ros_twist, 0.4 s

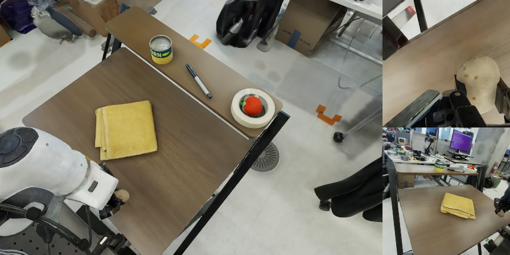R 434 -45 47, 11 -16 -98, 52 85 -8, 29. Camera 460 -276 710, 35 29 -89, 65 -76 0

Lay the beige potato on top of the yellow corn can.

twist: {linear: {x: 0.155, y: 0.080, z: 0.134}, angular: {x: -0.01, y: -0.03, z: 0.30}}
gripper: {position: 0.000}
